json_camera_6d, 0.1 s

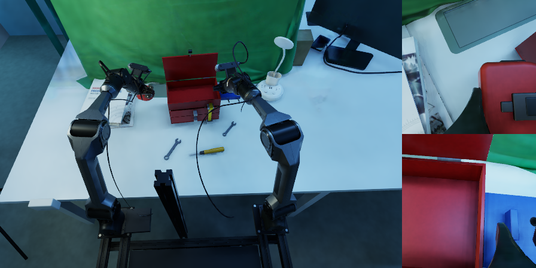R 113 -210 1001, -10 -15 98, 98 -19 7, 28. L -250 -190 1021, 20 6 98, 92 32 -21, 66. Camera 914, 0 -54 -84
{"right": {"position": [0.113, -0.210, 1.001], "rotation": [-0.174, -0.970, -0.168, 0.980, -0.188, 0.072], "gripper": 0.028}, "left": {"position": [-0.250, -0.190, 1.021], "rotation": [0.322, -0.947, -0.008, 0.925, 0.317, -0.211], "gripper": 0.066}}

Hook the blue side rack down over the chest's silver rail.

{"right": {"position": [0.120, -0.182, 0.944], "rotation": [-0.439, -0.889, -0.131, 0.889, -0.451, 0.079], "gripper": 0.028}, "left": {"position": [-0.203, -0.218, 0.963], "rotation": [0.255, -0.964, -0.071, 0.948, 0.264, -0.176], "gripper": 0.025}}
